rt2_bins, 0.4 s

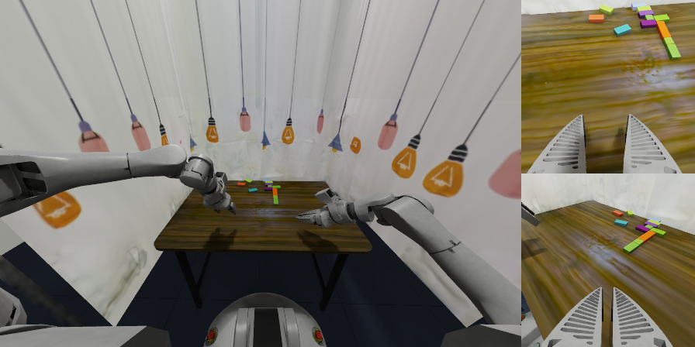R 409 -162 81, 55 53 -65, 69 -72 0, 14. L 423 180 103, 48 -7 -88, -14 -99 0, 70. Base. Camera -122 25 584, 89 0 -46, 0 -100 0

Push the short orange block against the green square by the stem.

0 128 128 128 128 128 128 220 128 128 128 128 128 128 102 143 125 128
